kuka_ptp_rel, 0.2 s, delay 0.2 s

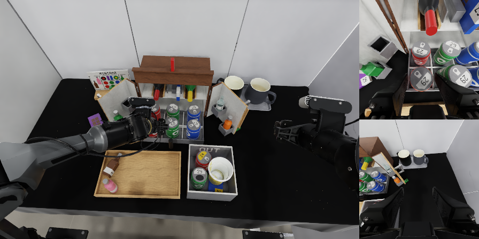R joints -6 56 -52 -2 45 3, 282 -340 235, 72 -7 -69, -12 -99 -2, 70. L joints -46 105 -72 42 39 -71, 384 64 82, 59 -2 -81, -4 -100 0, 63. Camera 21 -49 638, 57 1 -82, 2 -100 0

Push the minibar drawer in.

R: GRIP(70.3)
L: GRIP(51.8)
